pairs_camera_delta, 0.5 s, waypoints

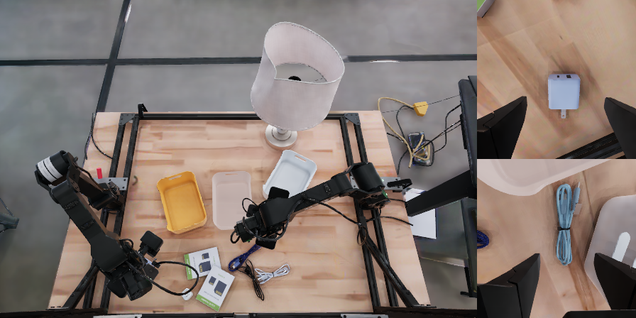R 113 193 972, 8 15 99, 28 -95 13, 46. L -298 334 910, 2 44 90, -52 77 -37, 67. Camera 1036, 0 -43 -90

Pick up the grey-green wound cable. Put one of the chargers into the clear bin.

R: position x=+7 y=+5 z=+54 rotation rx=+0.2 ry=-0.1 rz=-1.2 grip=-1 | L: position x=-7 y=+18 z=+46 rotation rx=-0.3 ry=+0.1 rz=+0.0 grip=+1
